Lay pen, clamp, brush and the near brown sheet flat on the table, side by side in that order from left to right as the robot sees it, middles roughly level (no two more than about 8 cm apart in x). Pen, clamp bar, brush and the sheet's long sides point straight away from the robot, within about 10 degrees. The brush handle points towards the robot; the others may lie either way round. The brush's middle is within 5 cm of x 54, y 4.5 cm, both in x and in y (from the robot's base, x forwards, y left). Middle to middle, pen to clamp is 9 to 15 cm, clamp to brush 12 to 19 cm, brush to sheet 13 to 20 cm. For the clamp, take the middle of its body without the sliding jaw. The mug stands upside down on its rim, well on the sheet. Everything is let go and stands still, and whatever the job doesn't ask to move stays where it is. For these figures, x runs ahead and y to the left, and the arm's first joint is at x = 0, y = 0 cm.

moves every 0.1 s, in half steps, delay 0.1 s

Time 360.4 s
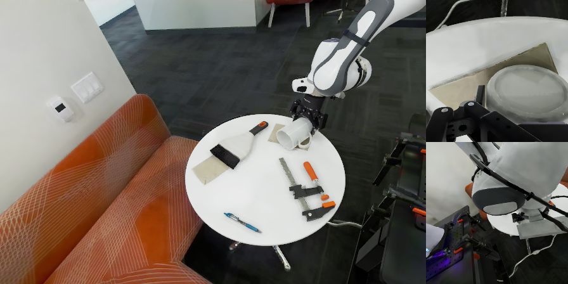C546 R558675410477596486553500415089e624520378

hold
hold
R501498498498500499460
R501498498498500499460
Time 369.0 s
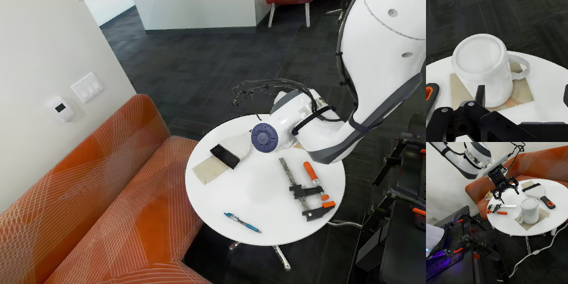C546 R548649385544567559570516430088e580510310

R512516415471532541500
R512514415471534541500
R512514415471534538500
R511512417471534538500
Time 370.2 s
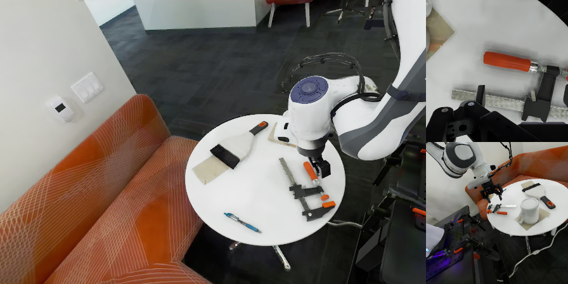C546 R548658353515598514528509404088e594497320

R509500463486514515500
R508500469489512514500
R507498474490510512500
R506498473490510512500
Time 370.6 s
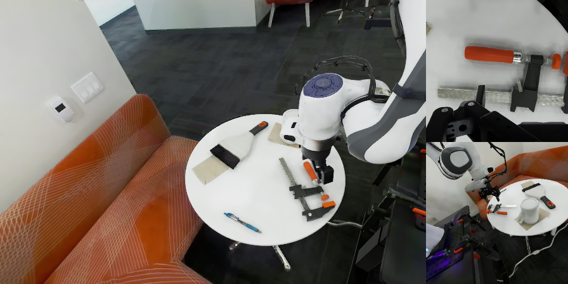C546 R548659348508599507520505402088e595496323

R507498474490508512500
R508498477491508511500
R508498477491508511500
R507498478492508509500
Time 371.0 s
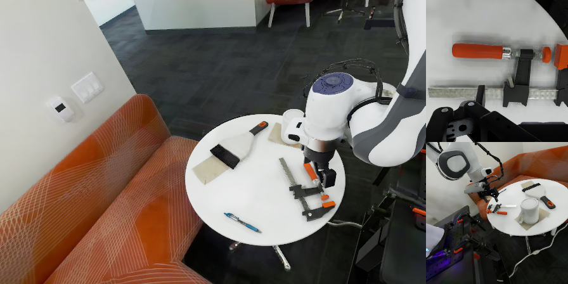C546 R548659345503600503516502401088e596496325

R505498484493504507500
R507496490495502504500
R506496494
R505496496
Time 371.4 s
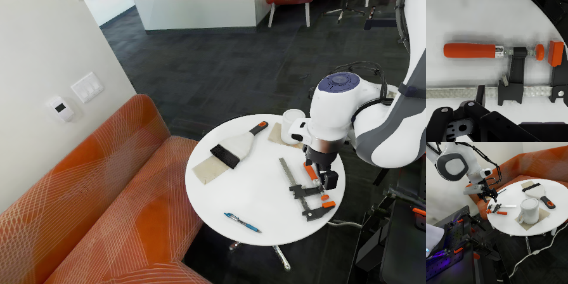C546 R548660343501600501514500401088e597496327

R505496496
R505496496
R505496496
R506496499
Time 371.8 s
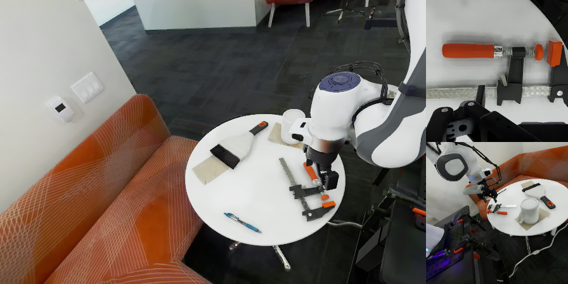C546 R549659343500600500514500401088e597495327

R503496499
hold
hold
hold
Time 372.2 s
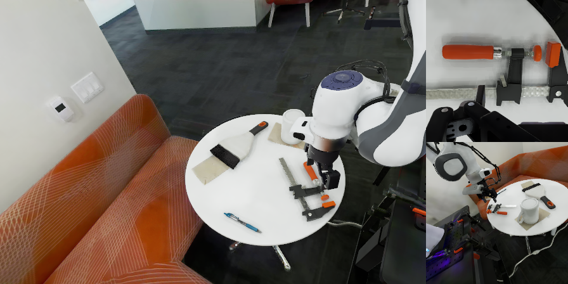C546 R549659343500600500514500401088e598495328

hold
hold
R500532500500500500460
R500558500500500500460
R500566500500500500460
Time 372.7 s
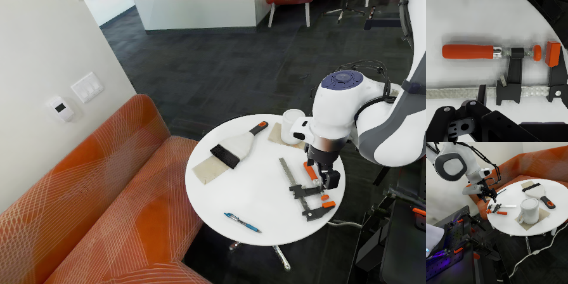C546 R549659343500600500514500401081e597496328

R500578500501500498470
R496580502501498498479
R491576506501498498489
R487568508
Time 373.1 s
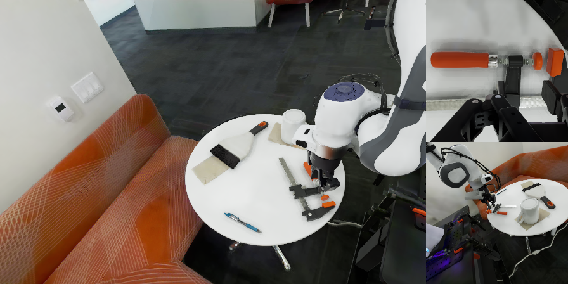C546 R551667341500600499514499401046e592500330

R486556510
R488548511
R488544511
R491542511
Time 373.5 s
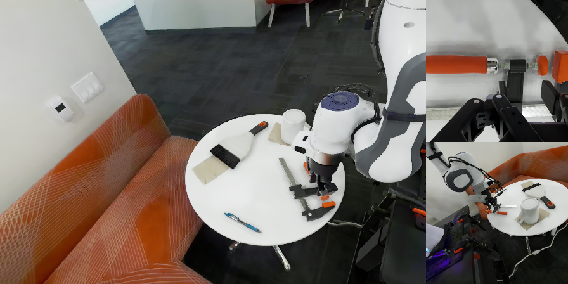C546 R550672341500600498514498401045e588505332

R491542511
R492542509
R492542509
R492536509
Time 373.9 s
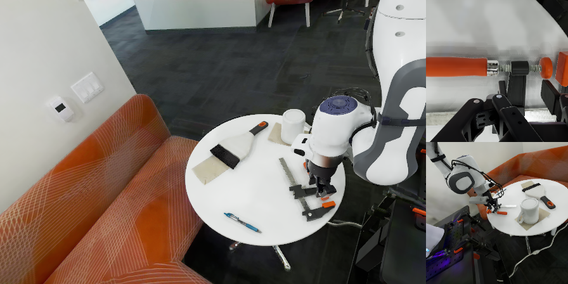C546 R550675341500600498514498401045e586508333

R493530510
R493526510
R493522510
R495522508
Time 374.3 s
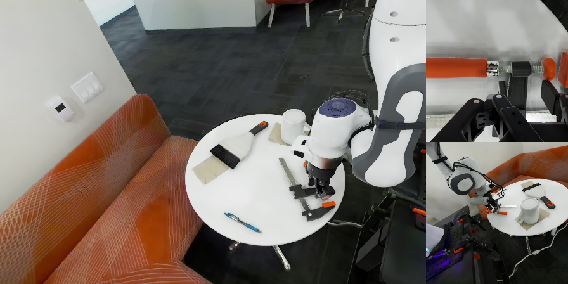C546 R550676341499600498514498401045e585509333

R496522509
R496520507
R497516505
R499510502
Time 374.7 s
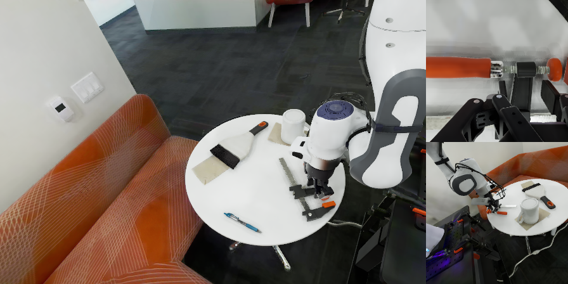C546 R549679342500600500515500401045e583511332

hold
hold
R500494500
R498494499
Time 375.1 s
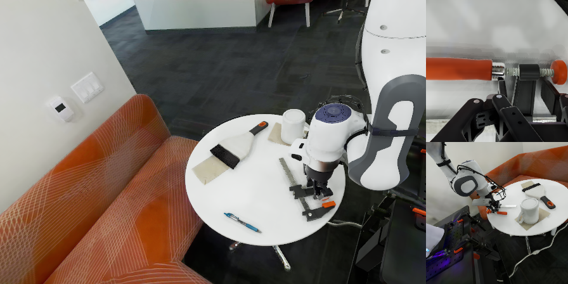C546 R549680343500600500515500401045e582512332

R500494500
R500494500
R500494500
R500494500
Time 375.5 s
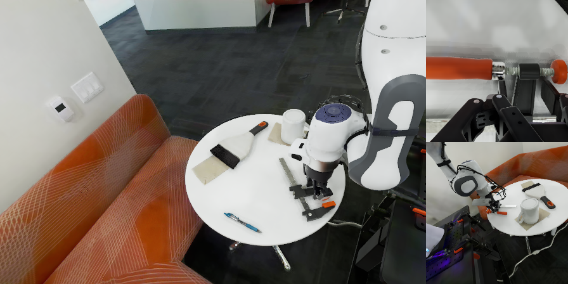C546 R549680343500600500515500401045e582512332

R500494500
R500494500
R501494498500500500460
R503496499500500500460
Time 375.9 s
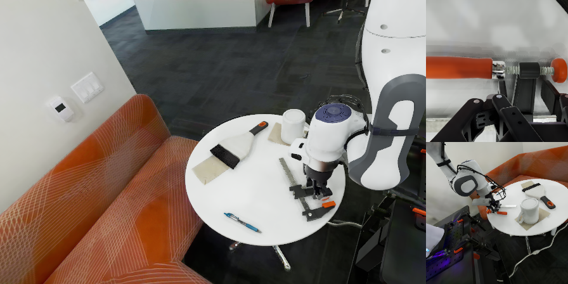C546 R549680343500600500515500401043e582512332

R504498498500500500460
R506498499500500500467
R506498499500500500475
R506498499500500500475
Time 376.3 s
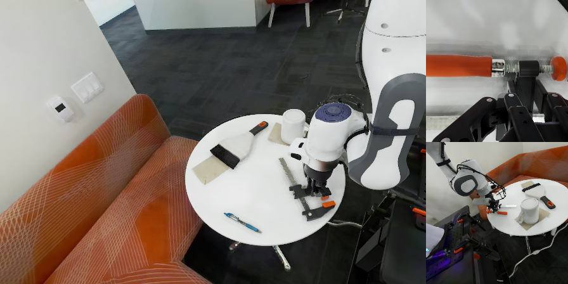C546 R549679343500600500515500401025e582512332

R506498499500500500475
R506498499
R506498499
R504498498
R503498499
R497466501
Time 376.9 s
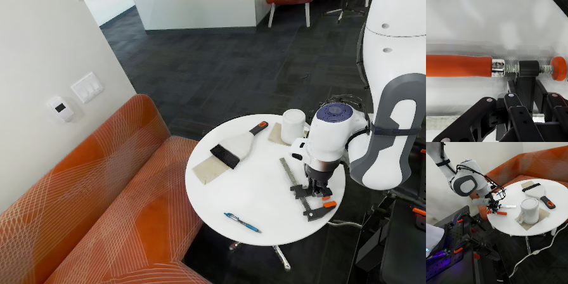C546 R550679342500600500515500401025e583511332

R492434502
R470420502500484500490
R449410505500470500490
R427424505500456500490
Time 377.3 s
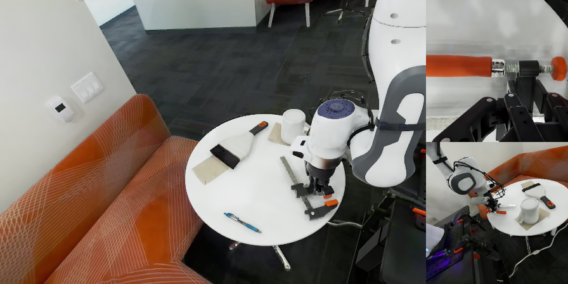C546 R548674342501600500519500402025e586508331

R415442507499450502490
R405464507499448502490
R397480508499446502490
R395488508500446500490
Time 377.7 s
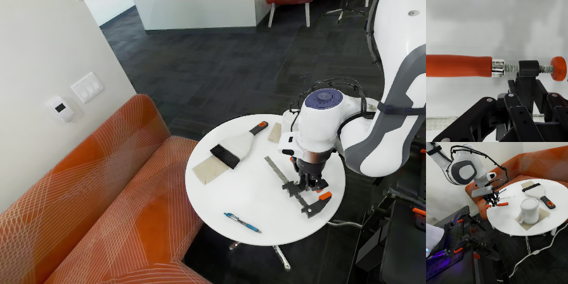C546 R539667342500600500542500409025e589504331

R392496509500446500490
R387504508498444499490
R387510508497444501490
R390524508497444501490
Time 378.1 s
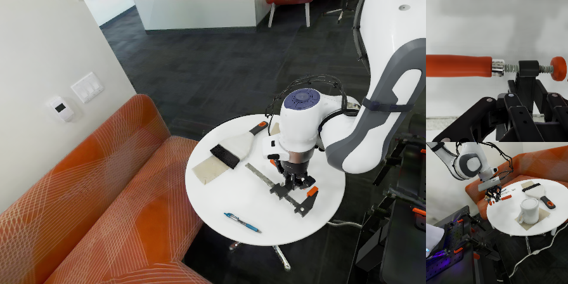C546 R528666343500600501564501423025e587506332

R395534508497448501490
R417532506497462501490
R434540503497472501490
R448542500497478501490
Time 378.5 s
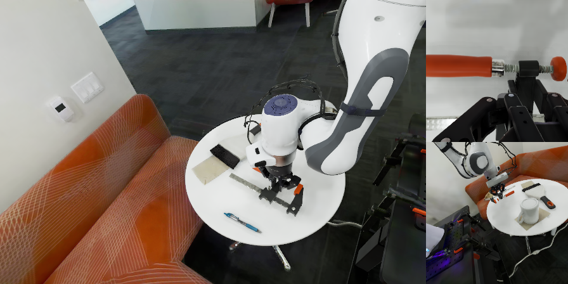C546 R518669344500600501578501438025e584512335

R455542500498482499490
R458538499497486501490
R460528500497488501490
R462522499497492501490
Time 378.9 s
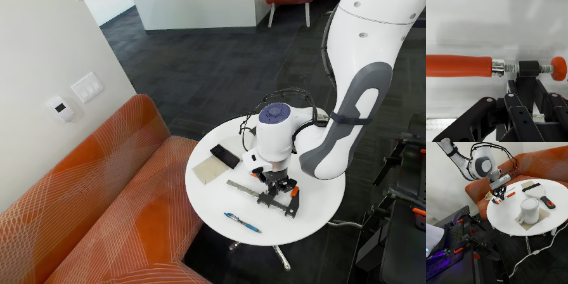C546 R517675344501600500582500442025e581516337

R465520499499494502490
R468520498
R471520498
R469522499
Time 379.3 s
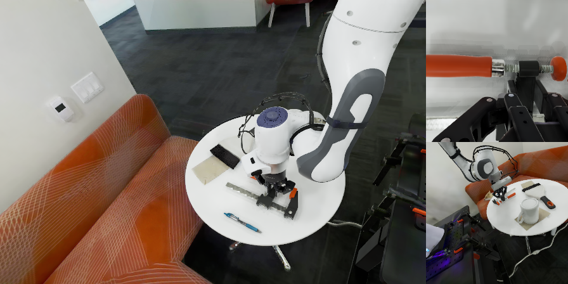C546 R516678344501600500582499443025e580519337

R469518499
R468512501
R468508501
R468504501
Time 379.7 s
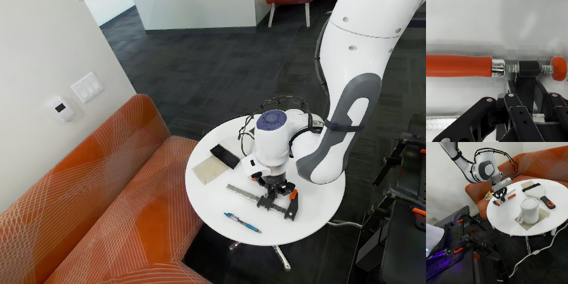C546 R516679344502600500582499443025e579520338

R468504501
R471504500
R474504500
R481504497
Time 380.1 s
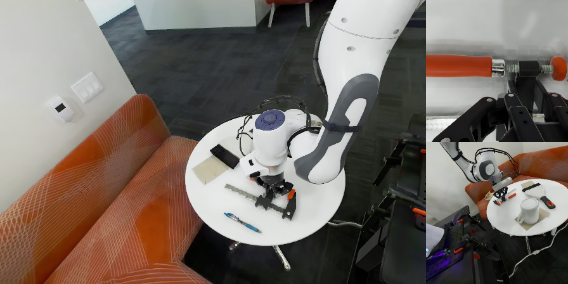C546 R514679344501600500583500444025e578521338

R489504495
R496504495
R502504497
R504504498
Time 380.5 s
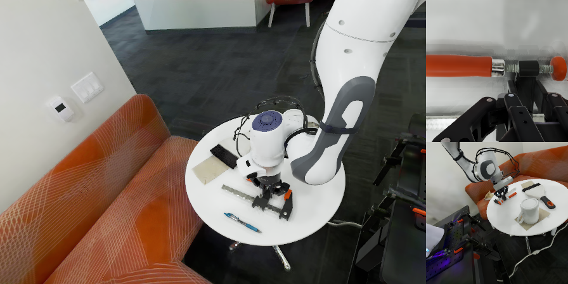C546 R512679344499600500583501445025e578522337

R504504498
R504504498
R504504498
R504504498
R504504498
R504504498
R504502498
R504502498498500499518
R504502498498500499518
R504502498498500499518
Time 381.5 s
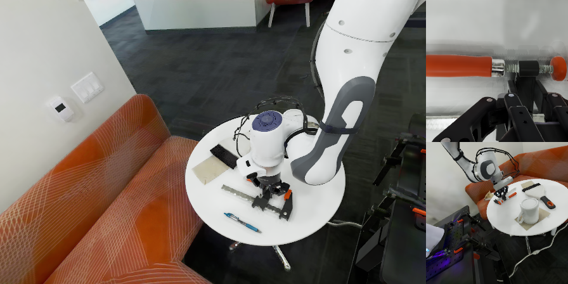C546 R512679344499600500583501445028e578522337

R504502500498500499511
R505502503
R504500505
R502500504
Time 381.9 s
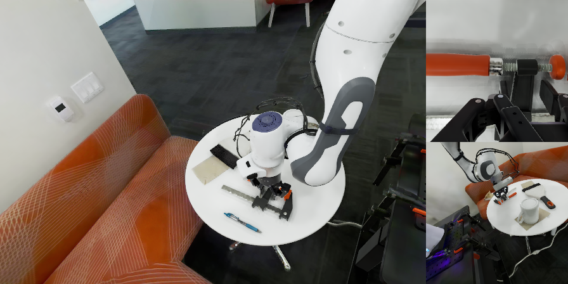C546 R512680344500600500583500445043e578522338

hold
hold
hold
hold
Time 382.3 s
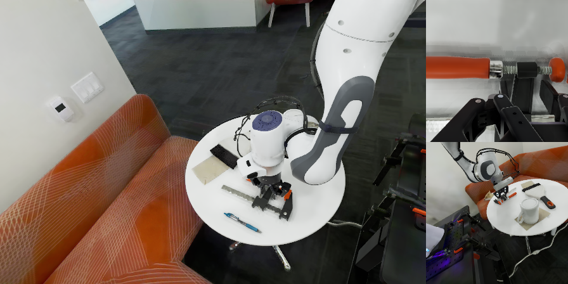C546 R512680344500600499583500445043e579521339

hold
R500462504
R501424510
R502402549501506498500
R506388587503512499500
R511410607503514499500
R517438611502514501500
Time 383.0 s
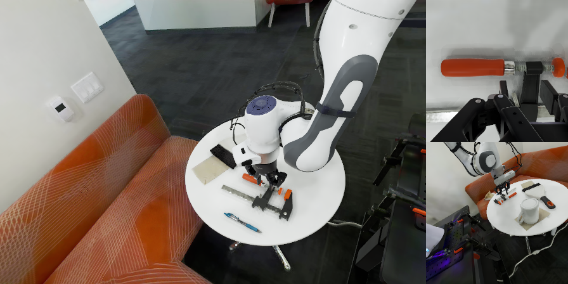C546 R510668353500600500581500441043e583516341

R516466601500512500500
R511484567498508499500
R504490564498508499500
R497490567500508500500
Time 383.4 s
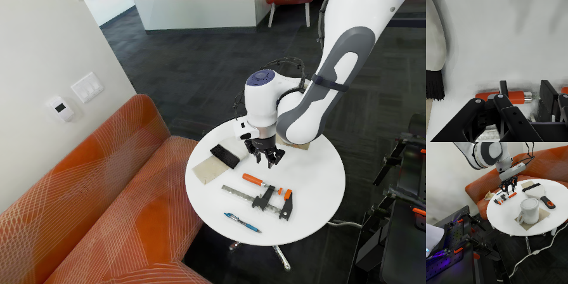C546 R513664367500600500578500437043e588513346

R493492581500510500500
R493496567500508500500
R493500574500510500500
R492502578500510500500
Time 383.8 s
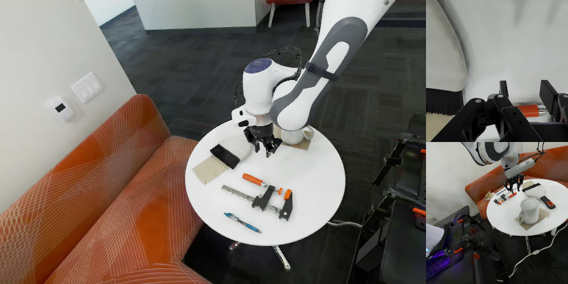C546 R513661379500600500574500433043e590514350

R493500588500510500500
R493502574500508500500
R492502578500510500500
R492502583500510500500
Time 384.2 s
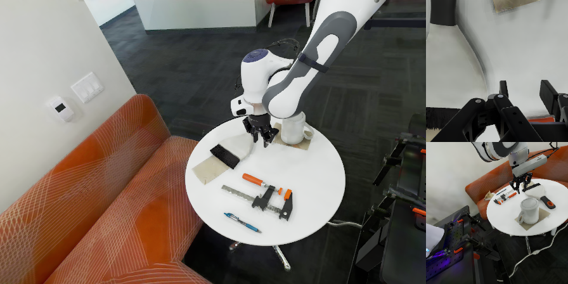C546 R513661389500600499571499430043e591516353

R491502592500510500500
R492502576502508501500
R492504578502508501500
R492504576503508499500
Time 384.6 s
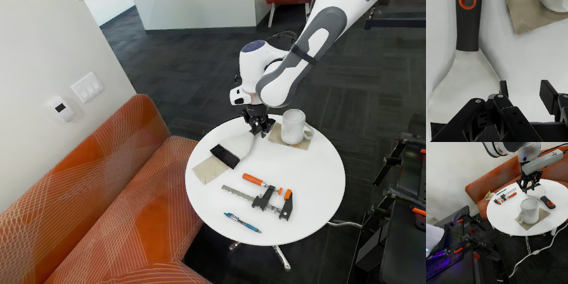C546 R513660402500600499568499426043e592520358

R493504574501508498500
R493504569501508498500
R493506551
R494506542
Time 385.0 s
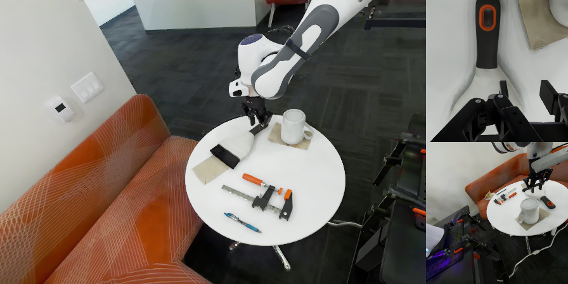C546 R512659411500600498565499424043e592523361

R493506536503504499500
R494506534
R495506533
R497506531
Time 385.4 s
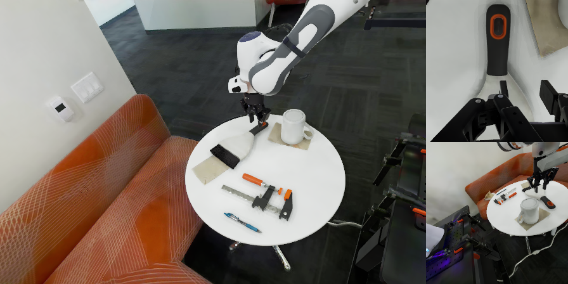C546 R512659415500600498564499423043e592525362

R498506529503504499500
R499504528
R499504528
R499504521
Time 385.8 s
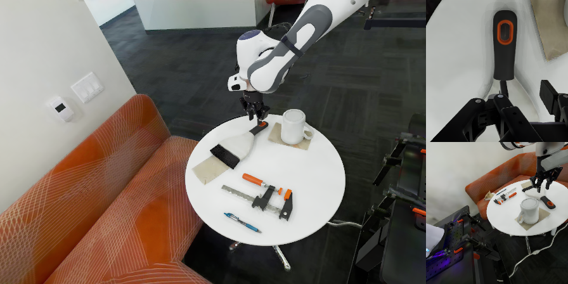C546 R512659418499600499562499422043e592527363

R499506516
R500506512
R499506509
R500506507
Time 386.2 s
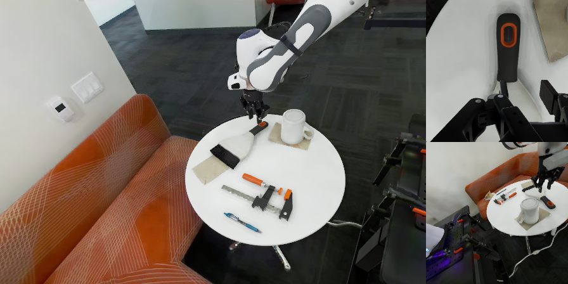C546 R512659419499600499562499422043e592527363

R500504507
R500504507
R500504504
hold
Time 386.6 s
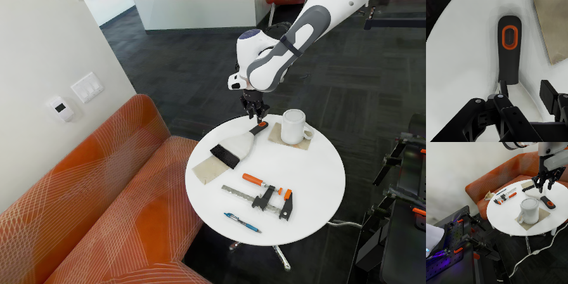C546 R512659420500600499562499422043e592528363

hold
hold
hold
hold
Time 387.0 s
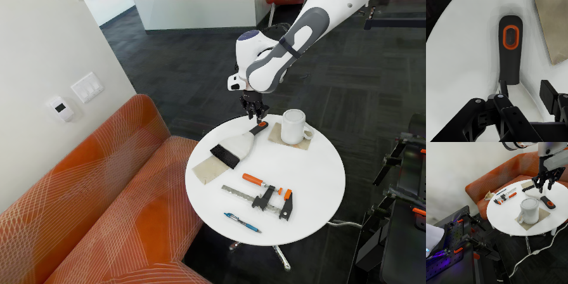C546 R511660420500600500562500422043e591528363

hold
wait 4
R497528505500502500513
R496554509500502500513
R495560511500502500511
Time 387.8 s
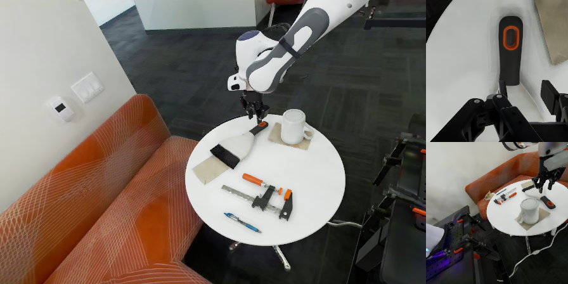C546 R512661420501600499562499422054e591530363

R493568510
R489564510
R486556510
R486548510
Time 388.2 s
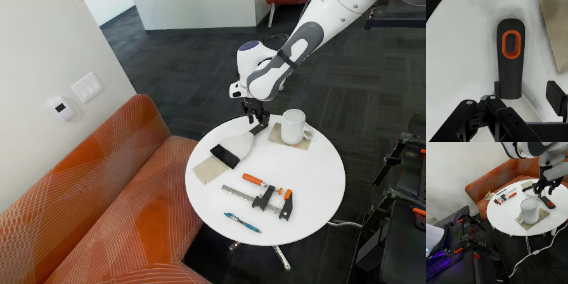C546 R513669420502600498561497421056e590535365

R486534510
R488528511
R489524510
R491522511
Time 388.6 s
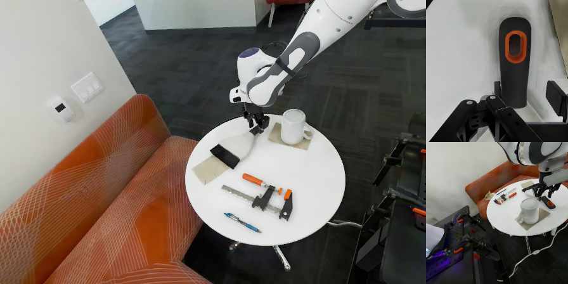C546 R512675421501600498561497421056e589540366

R492524509
R492524509
R491524506
R491520506
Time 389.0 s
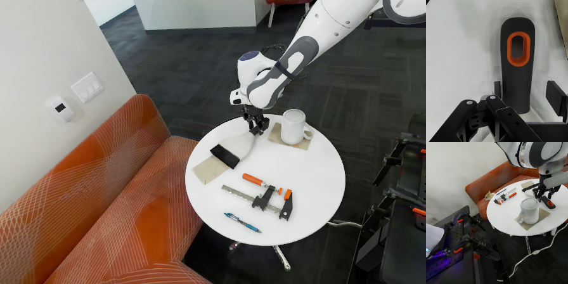C546 R512678421501600498561497421056e588542366

R491514506
R492508509
R492504509
R495504508
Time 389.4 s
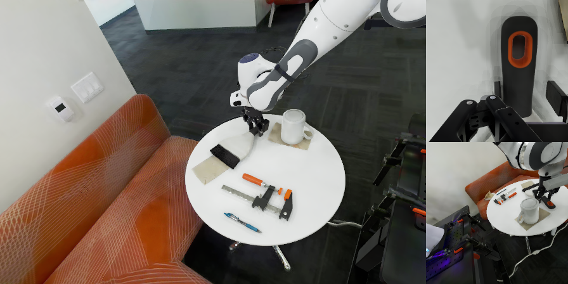C546 R512679421501600498561498421056e588543366

R496504507
R498504503
hold
hold
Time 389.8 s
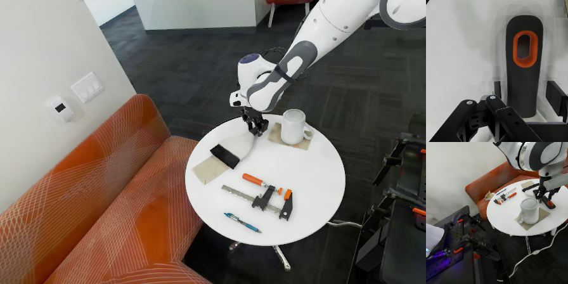C546 R511679422500600499562499421056e588544366

hold
hold
hold
hold
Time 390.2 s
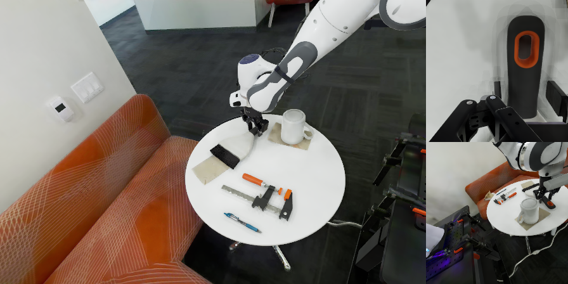C546 R511679422500600500562500422056e587544366

R500500500500502500460
R500500500500502500460
R500500500500502500460
R500500500500502500460
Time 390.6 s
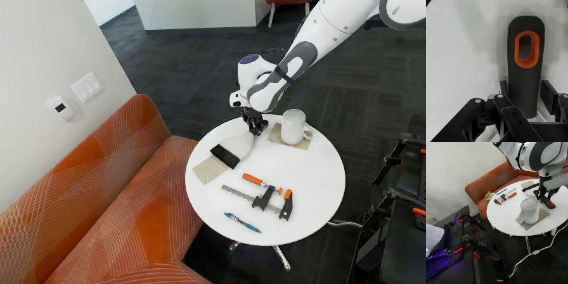C546 R511679422500600500562500422039e587544366

R501500498500500500464
R501500498500500500464
R501500498500500500464
hold
